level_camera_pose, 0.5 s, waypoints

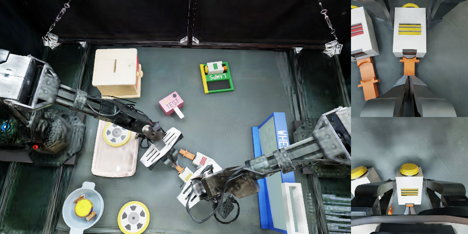R 49 760 69, -13 98 12, -70 -1 -71, 40. L -9 767 124, 36 87 -33, -68 0 -73, 0. Camera 784, -1 93 36, 100 1 0
R512690267487598512430499429040 L498692281536587467432500427000

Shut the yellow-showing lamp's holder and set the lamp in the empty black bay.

R512690267487598512430499429000 L500692279536587466432500427000
